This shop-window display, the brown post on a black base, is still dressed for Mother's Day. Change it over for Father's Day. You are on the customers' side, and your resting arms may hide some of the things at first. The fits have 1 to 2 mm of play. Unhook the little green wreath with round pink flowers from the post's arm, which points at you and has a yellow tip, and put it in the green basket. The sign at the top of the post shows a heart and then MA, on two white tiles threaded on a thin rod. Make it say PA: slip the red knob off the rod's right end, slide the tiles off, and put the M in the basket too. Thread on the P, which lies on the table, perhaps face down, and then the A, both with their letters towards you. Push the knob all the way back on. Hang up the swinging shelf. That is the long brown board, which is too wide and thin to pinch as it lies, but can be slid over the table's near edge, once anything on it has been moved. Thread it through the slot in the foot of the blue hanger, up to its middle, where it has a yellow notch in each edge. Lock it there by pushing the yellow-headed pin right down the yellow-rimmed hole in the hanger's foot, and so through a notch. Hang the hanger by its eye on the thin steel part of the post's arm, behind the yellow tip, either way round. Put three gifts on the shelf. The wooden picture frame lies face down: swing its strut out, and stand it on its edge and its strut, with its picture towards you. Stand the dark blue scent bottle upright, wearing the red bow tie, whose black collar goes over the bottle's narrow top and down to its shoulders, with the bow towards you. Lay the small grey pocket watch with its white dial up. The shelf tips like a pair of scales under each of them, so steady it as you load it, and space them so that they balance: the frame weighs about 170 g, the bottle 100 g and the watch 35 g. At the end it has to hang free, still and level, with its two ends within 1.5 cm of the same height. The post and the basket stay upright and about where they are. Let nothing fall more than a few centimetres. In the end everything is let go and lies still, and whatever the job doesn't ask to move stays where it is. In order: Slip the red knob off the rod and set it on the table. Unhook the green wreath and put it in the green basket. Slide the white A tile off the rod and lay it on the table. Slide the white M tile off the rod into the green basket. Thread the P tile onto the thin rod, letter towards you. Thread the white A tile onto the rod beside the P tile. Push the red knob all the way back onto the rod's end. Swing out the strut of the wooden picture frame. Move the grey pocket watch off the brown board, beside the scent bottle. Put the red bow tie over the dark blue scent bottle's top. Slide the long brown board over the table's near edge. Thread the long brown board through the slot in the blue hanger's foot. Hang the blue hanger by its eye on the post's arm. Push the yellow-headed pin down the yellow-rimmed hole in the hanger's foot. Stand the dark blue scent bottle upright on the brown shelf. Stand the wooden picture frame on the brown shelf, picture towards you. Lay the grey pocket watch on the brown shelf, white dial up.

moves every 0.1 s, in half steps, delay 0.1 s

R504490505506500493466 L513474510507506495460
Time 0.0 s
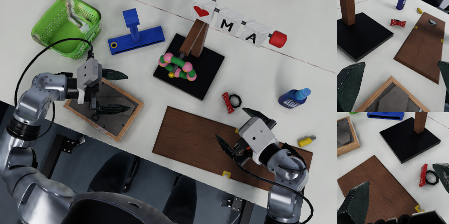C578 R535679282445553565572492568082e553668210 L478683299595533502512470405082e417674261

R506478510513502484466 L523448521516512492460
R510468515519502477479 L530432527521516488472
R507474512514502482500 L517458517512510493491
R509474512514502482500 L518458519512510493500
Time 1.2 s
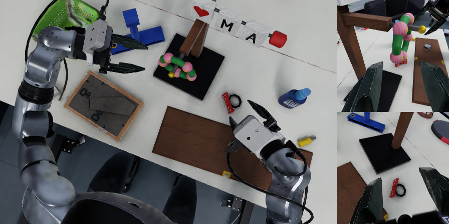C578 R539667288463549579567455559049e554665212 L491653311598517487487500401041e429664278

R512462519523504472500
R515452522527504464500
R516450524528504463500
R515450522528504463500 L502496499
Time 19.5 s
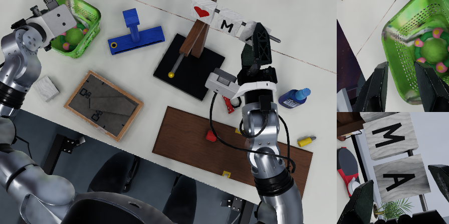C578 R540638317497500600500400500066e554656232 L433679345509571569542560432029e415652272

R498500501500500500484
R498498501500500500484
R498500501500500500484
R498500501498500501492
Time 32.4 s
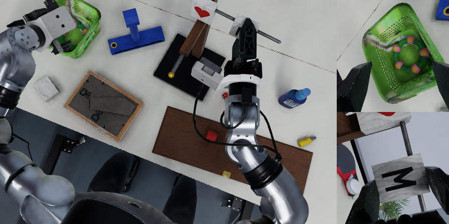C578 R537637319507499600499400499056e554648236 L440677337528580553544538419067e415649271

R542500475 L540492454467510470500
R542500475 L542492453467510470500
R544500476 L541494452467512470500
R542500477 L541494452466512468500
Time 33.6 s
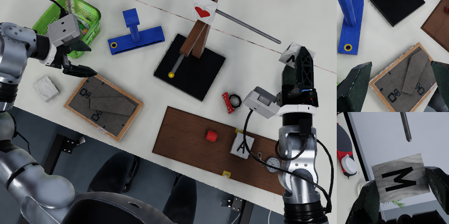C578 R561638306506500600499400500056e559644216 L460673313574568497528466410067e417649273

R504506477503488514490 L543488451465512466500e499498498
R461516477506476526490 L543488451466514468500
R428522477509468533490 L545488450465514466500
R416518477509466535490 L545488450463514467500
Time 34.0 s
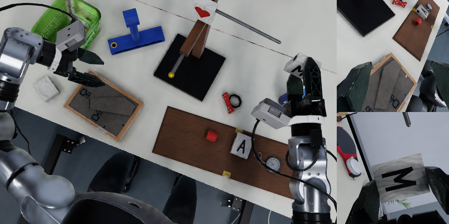C578 R558642302497499600510401499056e559643212 L467671305584551480514445417067e417650273

R416516477509466535490 L543486451465512466500
R418518476509466535490 L543482451467514466500
R420520476509466535490 L542480449468514467500
R420522476508466536490 L543478451468514467500e504518500
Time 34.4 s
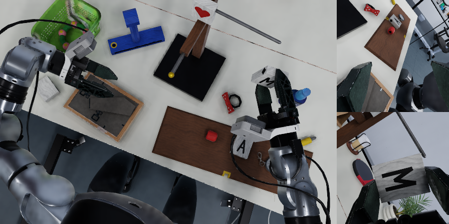C578 R544645298478492597530405499056e559646210 L474669297589530467498429430067e418654273

R421524475508466536490 L542478449466514468500e504520500
R421528475506466536490 L542482449465514466500
R421528475506466536490 L542484449465516466500
R421530473505466535490 L540480450467514466500
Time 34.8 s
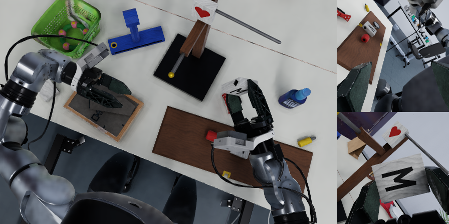C578 R531649294462480590550413502056e558652211 L481668289590507457480418446067e419659273

R420530471504466533490 L528480467478510476500
R420532471504466533490 L512484482489506487500
R420532471506466532490e478566515 L504490494496504495500
R423534472504468533490 L504492494498502494500
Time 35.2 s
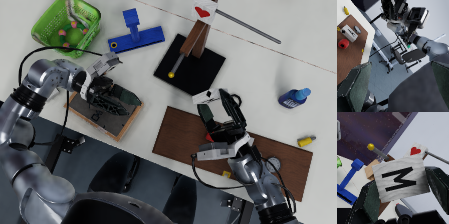C578 R517653290450468580565425510056e555662214 L484666286589495454472416454067e420663273

R424534472504468531490 L504492494498502494500
R423532472504466531490 L502492495
R427532473504468531490 L502494495
R436530474504472526490 L501496497
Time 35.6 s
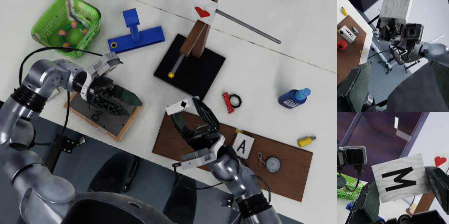C578 R504657287444454569576438521056e550672218 L484665285588494454470416454067e420663273

R447526476502476521490
R466518483501484513490
R471514486500486511490
R473512485500488511490
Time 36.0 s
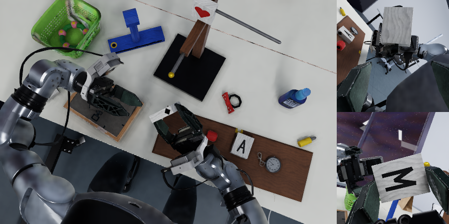C578 R498660285442448562578444527056e545677221 L484665285588493453469416455067e420663273

R471514486499488513490
R475512486500488511490
R478512487499490509490
R478510487499490509490
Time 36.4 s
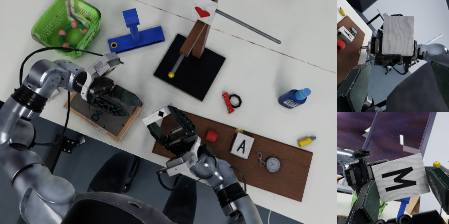C578 R494661284441444559580448530056e543679222 L484665285588493453469416455067e420663273

R478510487499490509490
R478510487499490509490
R483508489498492507490
R487504490498494505490
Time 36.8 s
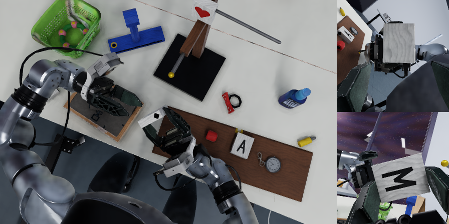C578 R492663283441442556580451533056e541681223 L484665285588493453469416455067e420663273

R492502490497496503490
R493502492
R493502492
R493502492
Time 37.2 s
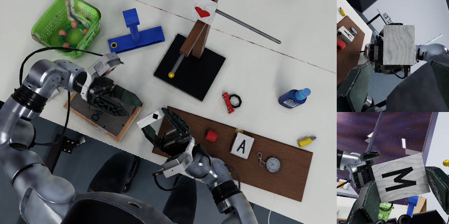C578 R491663282441442556580451534056e540681224 L484665285588493453469416455067e420663273

R495502493
R496500495
hold
hold
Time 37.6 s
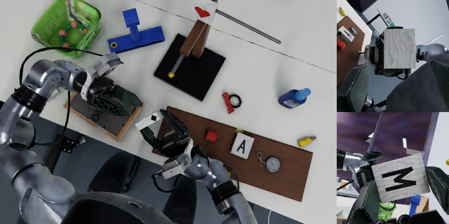C578 R490663282441442556580452535056e540681223 L484665285588493453469416455067e420663273

hold
hold
L516500492
L528498485501500502500
L531496481
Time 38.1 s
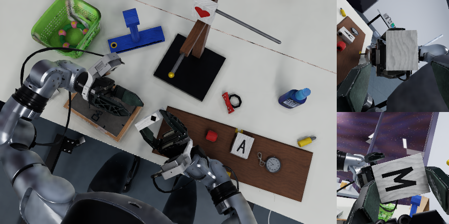C578 R490663282441442556580452535056e540681223 L485665285588493454470416454067e421663273

L526494483503502503500
L520496486
L518496486
L517496489
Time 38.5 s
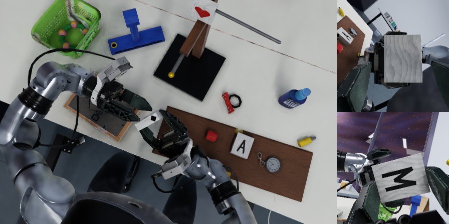C578 R490663282441442556580452535056e540681223 L490665282588495453470417454067e422665273

L517496489
L515496490
L512496491503502501492
L512496491503502501492
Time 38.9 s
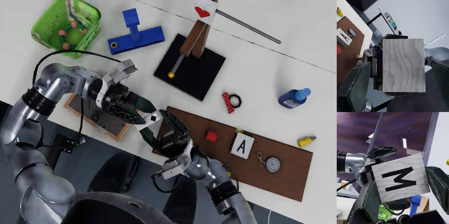C578 R490663282441442556580452535056e540681223 L493664281588495453471417453064e423666273

L508498493503500501484
L504498494500500500484
L501498497500500500484
L499500498500502500484
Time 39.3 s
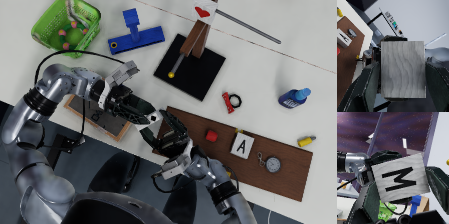C578 R490663282441442556580452535056e540681223 L494664280588495453471417453044e423666273

L499500498500502500484
L499500498500502500492
L499500498500500500492
L499500498500500500492
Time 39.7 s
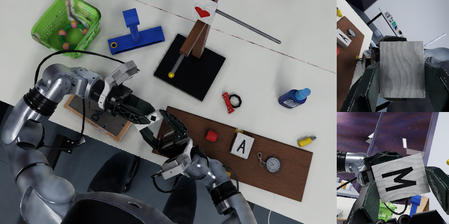C578 R490663282441442556580452535056e540681223 L494664280588495453471417453044e423666273

hold
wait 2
R502500499501500502523
R502500499500500500523
R500502500500500500516
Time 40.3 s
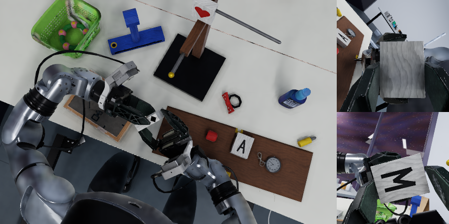C578 R490663281441441555581453535076e540681223 L494664280588495453470417453044e423666273

R501504502
hold
hold
hold
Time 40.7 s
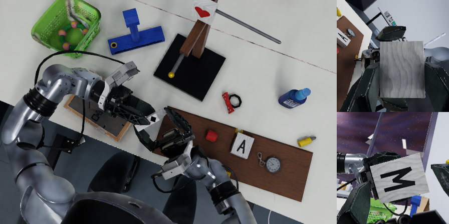C578 R491663281441441556581453535078e540681223 L493664280588495453470417453044e423666273

L480502514
L458502525
L445514545507490512490
L445520556511482523490
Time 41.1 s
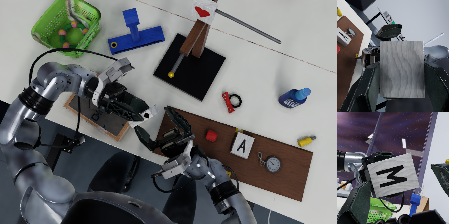C578 R491663282441441556581452535078e540681223 L488664283589496454472417452044e421664273

L465518542508486520490
L467516543508484520490
L463520549510480526490
L453524561515474533490
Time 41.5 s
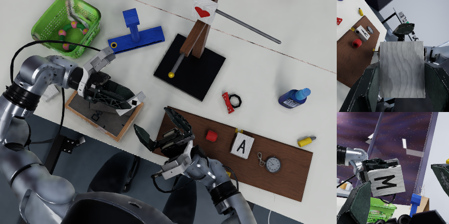C578 R491663282441441556581452535078e540681223 L481667291593512464489417445044e418658273

L452524564516472535490
L452526564516472535490
L451526567515470537490
L449528567515470537490
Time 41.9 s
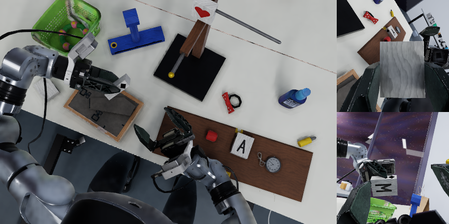C578 R491663282441441556581453535078e540681223 L473670302593533481514424437044e417653273

L447530568515470537490
L445530567515470537490
L443530568515470537490
L441528568515470537490
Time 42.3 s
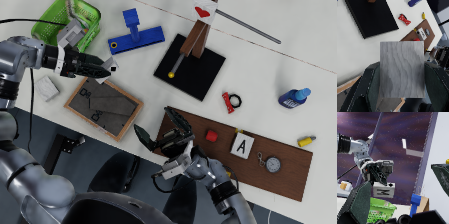C578 R491663282441441556581453535078e540681223 L465674313586552499538435434044e417649274

L441530568515468537490
L440530566515468537490
L441528564515470537490
L442528566515470537490
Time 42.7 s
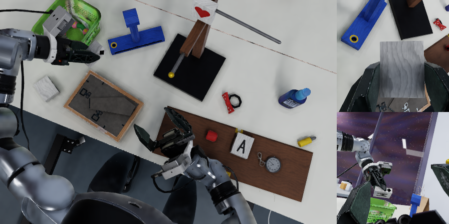C578 R491663282441441556581453535078e540681223 L456677324572566519561451437044e419648275

L442528566515470537490
L440528566515470537490
L440526566515470539490
L438526565515470539490
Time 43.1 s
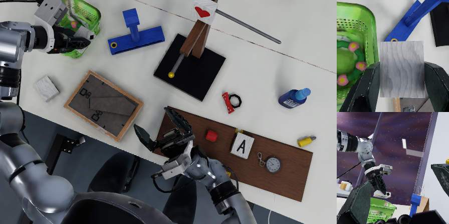C578 R491663282441441556581453535078e540681223 L448681335553577536579471446044e422647278

L437526563515470539490
L437532563515470539490
L440536560515472539490
L454528542509482529490
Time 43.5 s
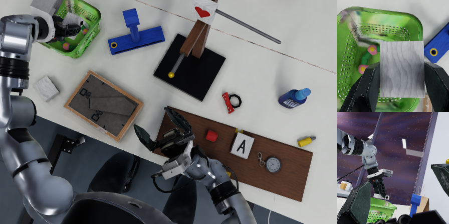C578 R491663282441441556581453535078e540681223 L440686346531581550590491458044e427648281

L469534521505490517490
L482540509502496510490
L491544506503500507490
L500534506
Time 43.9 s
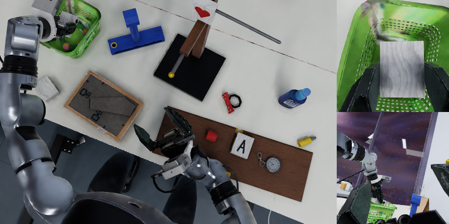C578 R491663282441441556581453535078e540681223 L436693348523582552592498462044e430650282

L498528505
L500522504
L497518503
L499512503
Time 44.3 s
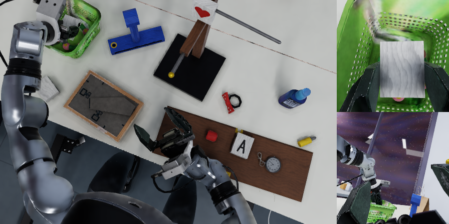C578 R491663282441441556581453535078e540681223 L436698349523582553592498462044e430653282

L499512503
L498516501
L498518501
L498514501
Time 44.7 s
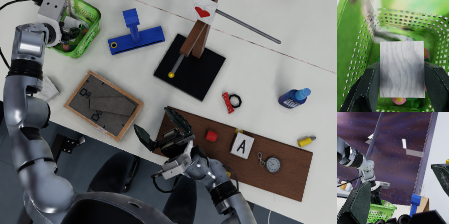C578 R491663282441441556581453535078e540681223 L435700349523582553592498462044e431654282

L501508502
L498504501
hold
hold
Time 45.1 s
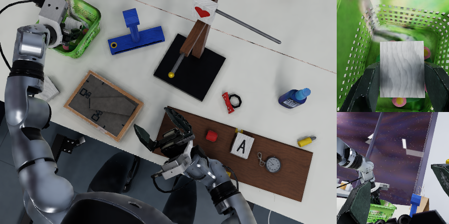C578 R491663282441441556581453535078e540681223 L436701349523581553593498462044e431654282

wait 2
L498500501500500504517
L498500501500500504517
L499500503499500503512
L500500500
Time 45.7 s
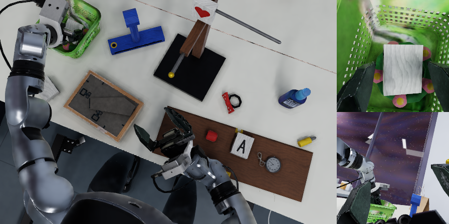C578 R491663282441441556581453535078e540681223 L436701349522582553593500462059e431654282

hold
hold
hold
L494470491
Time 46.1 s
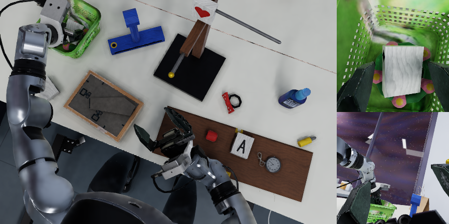C578 R491663282441441556581453535078e540681223 L436701349522582553592500462059e430653282

L491440482
L493420472501506502507
L504422466499512503507
L502444463499524509500
